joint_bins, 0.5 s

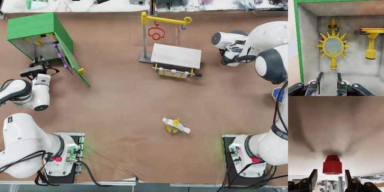R joints 20 40 -15 -108 -67 127 -40, 627 -637 42, 16 -81 -57, 98 20 0, 55. L joints 113 77 -59 -148 -148 125 -119, 536 712 110, 96 28 -8, 28 -96 0, 27. Camera -38 26 1051, 32 2 -95, 0 -100 -2

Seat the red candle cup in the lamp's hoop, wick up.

127 130 127 129 127 130 128 163 128 128 128 128 128 128 128 80
